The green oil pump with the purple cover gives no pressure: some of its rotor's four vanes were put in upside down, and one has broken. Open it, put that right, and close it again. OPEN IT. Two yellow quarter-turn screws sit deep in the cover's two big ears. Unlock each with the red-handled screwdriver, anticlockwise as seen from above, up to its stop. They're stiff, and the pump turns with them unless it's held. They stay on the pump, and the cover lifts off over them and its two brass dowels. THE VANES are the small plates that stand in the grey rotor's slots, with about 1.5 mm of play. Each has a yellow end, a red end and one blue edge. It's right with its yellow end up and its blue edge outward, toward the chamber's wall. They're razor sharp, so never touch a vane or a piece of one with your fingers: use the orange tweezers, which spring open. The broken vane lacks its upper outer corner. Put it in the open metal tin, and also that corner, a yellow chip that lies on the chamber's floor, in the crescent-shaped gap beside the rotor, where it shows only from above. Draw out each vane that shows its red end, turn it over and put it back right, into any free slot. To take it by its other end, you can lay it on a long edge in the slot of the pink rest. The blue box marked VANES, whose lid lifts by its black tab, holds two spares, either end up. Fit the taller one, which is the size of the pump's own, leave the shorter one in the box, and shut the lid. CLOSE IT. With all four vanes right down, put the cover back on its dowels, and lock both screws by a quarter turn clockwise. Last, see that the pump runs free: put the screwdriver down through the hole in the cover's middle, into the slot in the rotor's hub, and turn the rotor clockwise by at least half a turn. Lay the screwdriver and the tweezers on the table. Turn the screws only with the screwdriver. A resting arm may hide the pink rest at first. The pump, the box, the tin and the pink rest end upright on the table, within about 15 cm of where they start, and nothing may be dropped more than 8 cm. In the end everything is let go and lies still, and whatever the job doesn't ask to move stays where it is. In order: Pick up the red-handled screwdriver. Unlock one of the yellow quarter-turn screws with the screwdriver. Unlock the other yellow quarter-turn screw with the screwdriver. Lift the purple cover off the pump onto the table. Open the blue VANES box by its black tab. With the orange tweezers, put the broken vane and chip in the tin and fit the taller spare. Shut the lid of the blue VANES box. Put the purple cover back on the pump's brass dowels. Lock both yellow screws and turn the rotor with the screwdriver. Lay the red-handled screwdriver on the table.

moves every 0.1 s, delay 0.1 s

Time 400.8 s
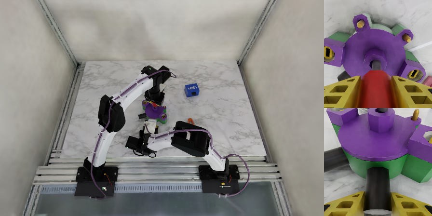C559 R489732357512544589599499488026 L495711380501600504592500460030

L499526500495500505490
L500500500500500500490
hold
hold
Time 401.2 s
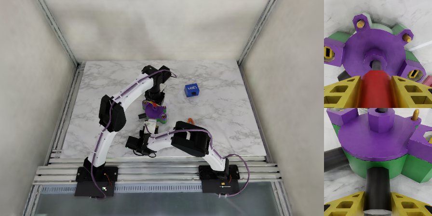C559 R489732357512544589599499488026 L495711380501600503592500460030

L500499500
hold
L499496499
L498493499
L498493499
L499493500
L500493499
L500493499
L500493500
L499493500
L499494500
L499496500
L500496499
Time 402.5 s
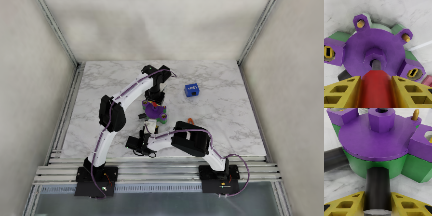C559 R489732357512544589599499488026 L495710380501600503592500460030

L499496499
L499496500
L499496500
L499496500
L500496500
L500496499
L499496500
L499497500
L499497500
L500497499
L500498499
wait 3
